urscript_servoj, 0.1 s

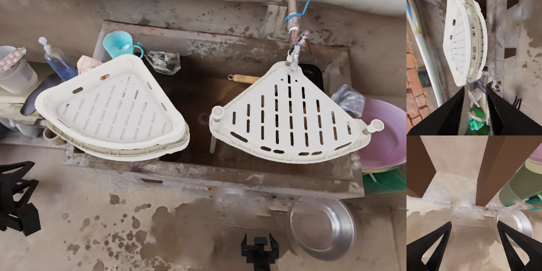R joints 5 -9 1 96 1 -41 1, 602 -284 -346, 78 -7 -62, 3 -99 16, 89. L joints 63 53 -36 -98 -21 17 77, 713 287 193, 69 -23 -68, -67 14 -73, 42. Torso joints -590. Base. Camera 623 -53 677, 36 0 -93, 3 -100 2
servoj([0.0852, -0.1531, 0.0108, 1.6840, 0.0170, -0.7072, 0.0113]) # right
rq_move(2) # right
servoj([1.1038, 0.9188, -0.6275, -1.7081, -0.3723, 0.2972, 1.3374]) # left
rq_move(136) # left
set_torso([-0.590])
set_base([0.000, 0.000, 0.0000])

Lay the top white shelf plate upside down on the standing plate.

servoj([1.2093, 0.8672, -0.7068, -1.5855, -0.3913, 0.1654, 1.4078]) # left
rq_move(137) # left
